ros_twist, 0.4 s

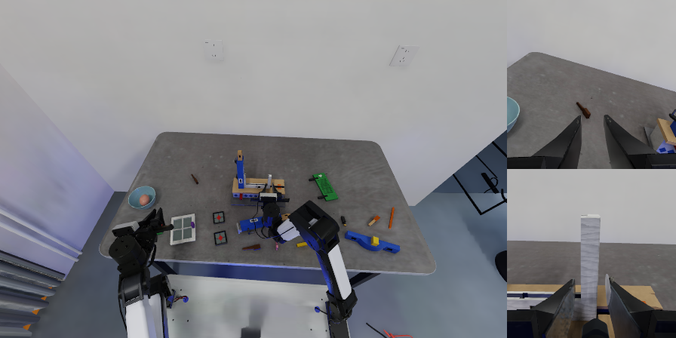R 449 -57 106, 100 2 -3, 2 -100 0, 25. L 221 334 238, 98 6 -18, 11 -95 28, 19. Camera -105 -5 890, 64 3 -77, 5 -100 1

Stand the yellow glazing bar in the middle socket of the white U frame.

right_twist: {linear: {x: -0.088, y: -0.042, z: 0.001}, angular: {x: -0.37, y: 0.25, z: 0.34}}
right_gripper: {position: 0.030}
left_twist: {linear: {x: 0.000, y: 0.000, z: 0.000}, angular: {x: 0.00, y: 0.00, z: 0.00}}
left_gripper: {position: 0.019}
